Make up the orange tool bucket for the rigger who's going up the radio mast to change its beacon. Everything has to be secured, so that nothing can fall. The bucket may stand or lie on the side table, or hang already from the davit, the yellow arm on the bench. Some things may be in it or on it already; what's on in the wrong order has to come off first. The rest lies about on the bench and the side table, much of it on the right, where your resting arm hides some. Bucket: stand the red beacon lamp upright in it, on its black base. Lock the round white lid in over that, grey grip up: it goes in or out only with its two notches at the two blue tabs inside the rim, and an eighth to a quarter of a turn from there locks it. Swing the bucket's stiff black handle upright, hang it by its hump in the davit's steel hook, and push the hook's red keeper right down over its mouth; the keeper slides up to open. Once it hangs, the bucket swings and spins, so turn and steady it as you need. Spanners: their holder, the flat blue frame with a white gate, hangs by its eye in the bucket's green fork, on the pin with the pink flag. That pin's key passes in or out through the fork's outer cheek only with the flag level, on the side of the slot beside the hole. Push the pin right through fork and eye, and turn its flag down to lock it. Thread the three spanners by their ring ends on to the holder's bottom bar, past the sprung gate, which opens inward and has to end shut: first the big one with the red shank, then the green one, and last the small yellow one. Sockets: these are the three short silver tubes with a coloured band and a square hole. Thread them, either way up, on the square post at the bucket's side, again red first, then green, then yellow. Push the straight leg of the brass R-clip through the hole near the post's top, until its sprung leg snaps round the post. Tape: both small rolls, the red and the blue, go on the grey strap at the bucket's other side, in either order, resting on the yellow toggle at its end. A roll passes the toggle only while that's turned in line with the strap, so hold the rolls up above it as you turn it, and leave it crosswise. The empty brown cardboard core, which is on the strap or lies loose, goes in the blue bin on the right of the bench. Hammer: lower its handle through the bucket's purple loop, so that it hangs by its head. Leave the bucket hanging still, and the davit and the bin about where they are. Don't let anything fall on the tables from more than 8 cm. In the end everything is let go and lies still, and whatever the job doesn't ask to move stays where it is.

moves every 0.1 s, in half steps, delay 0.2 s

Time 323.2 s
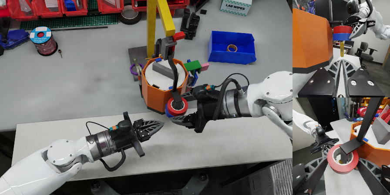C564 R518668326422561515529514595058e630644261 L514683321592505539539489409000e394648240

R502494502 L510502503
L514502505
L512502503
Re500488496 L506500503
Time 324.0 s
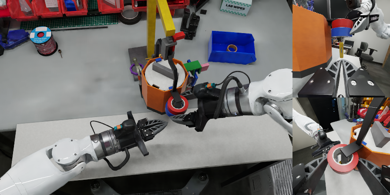C564 R518667326422561515529514595058e629642261 L516684322592505538539489408000e394648243

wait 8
L508500501
L514500503500500496500
L522498504503502492500
L526502506503500492500
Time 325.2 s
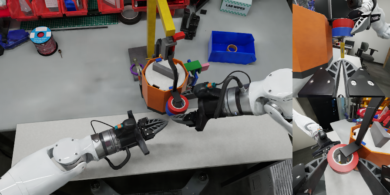C564 R518667326422561515529514595058e629642261 L518683323592502539539489409000e395648246

L528502504
L528502503
L518498502
L514496501500502498500
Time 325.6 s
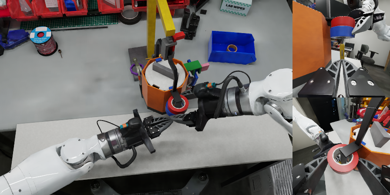C564 R518667326422561515529514595058e629642261 L522683324592500539539489409000e397648250

L514494503
L514494503
L510496501
L510496503502500498500
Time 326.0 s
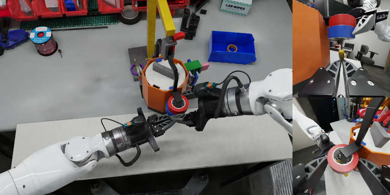C564 R518667326422561515529514595058e629642261 L525682325592499539539488408000e398648253

L512494503502500496500
L514496503503500494500
L510498501
L504502498
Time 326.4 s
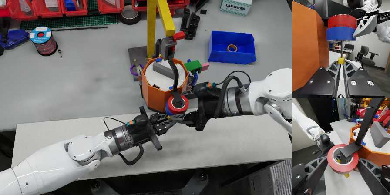C564 R518667326422561515529514595058e629642261 L527680326592495540539488409000e399649255

hold
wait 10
L492504495498500504500
L485506493497498506500
L465502489497498506500
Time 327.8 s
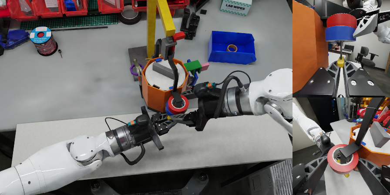C564 R518667326422561515529514595058e629642261 L527681326592496539538488408000e398649255

L451502486497498508500
R500508500 L441496487497498506500
R502514500 L441494487497498506500
R504514498500498500490 L458496496
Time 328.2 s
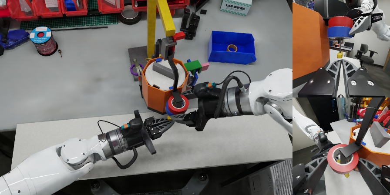C564 R518667327422560515529514595058e630643260 L519682322592502538538488408000e396648246

R504516498 L466494497
R504518498 L467498489500500502500
R504518498500500498490 L466500493
R504514498 L472496496500498502500
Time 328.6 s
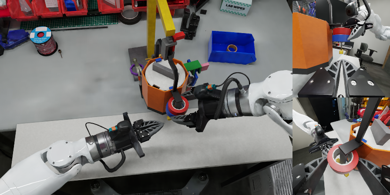C564 R518670327421560515528513595058e630643260 L512682320592505539539488409000e393648237

R504516498502498500490 L486500499
R504518496 L496496502
R502520496
R502514498e500492496
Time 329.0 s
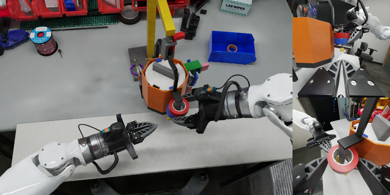C564 R519672326421560515528512595058e630644259 L508682319592506539540488409000e393648233

R502514498e500492496
R502514500
R500512500
R500508500
